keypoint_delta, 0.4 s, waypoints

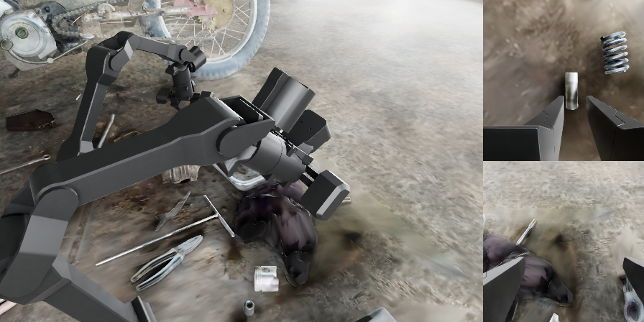R 122 394 462, 63 67 39, 52 1 -85, 86. L -187 641 1104, 4 98 18, 98 0 -20, 20. Camera 673, 0 61 79, 100 0 0

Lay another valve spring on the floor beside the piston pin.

R500500500498500504502500496 L551433431512502457520500514
